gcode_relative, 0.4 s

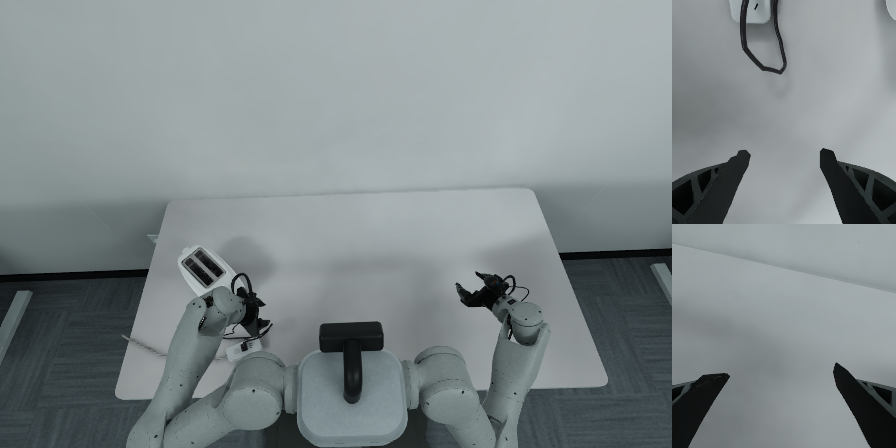R 363 -408 181, 77 30 -56, 38 -92 4, 82. L 255 248 210, 24 -34 -91, 92 37 11, 55. Camera -137 18 1308, 55 0 -84, -3 -100 -2

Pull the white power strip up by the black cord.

T2 G91 G1 X2.2 Y-0.2 Z4.8 A0.0 B-0.3 C-0.4 S54.9
